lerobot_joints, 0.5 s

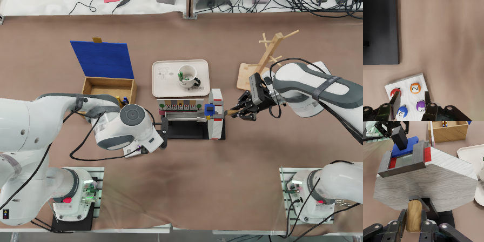R joints 0 -22 36 -157 79 129 -109, 282 -181 205, -12 67 -73, 98 -1 -17, 23. L joints -88 -10 27 -158 8 149 22, 179 188 112, 1 2 -100, -100 1 -1, 38. Camera -43 27 1046, 32 1 -95, 0 -100 -1
{"right_j1.pos": -0.2, "right_j2.pos": -21.7, "right_j3.pos": 36.1, "right_j4.pos": -157.1, "right_j5.pos": 78.6, "right_j6.pos": 129.0, "right_j7.pos": -109.0, "right_grip.pos": 27, "left_j1.pos": -88.2, "left_j2.pos": -9.8, "left_j3.pos": 27.3, "left_j4.pos": -158.0, "left_j5.pos": 8.2, "left_j6.pos": 148.5, "left_j7.pos": 21.8, "left_grip.pos": 44}

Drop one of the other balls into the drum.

{"right_j1.pos": 0.1, "right_j2.pos": -22.8, "right_j3.pos": 36.0, "right_j4.pos": -157.5, "right_j5.pos": 78.6, "right_j6.pos": 128.5, "right_j7.pos": -108.2, "right_grip.pos": 0, "left_j1.pos": -88.9, "left_j2.pos": -7.1, "left_j3.pos": 29.9, "left_j4.pos": -160.7, "left_j5.pos": 5.6, "left_j6.pos": 154.5, "left_j7.pos": 26.3, "left_grip.pos": 45}
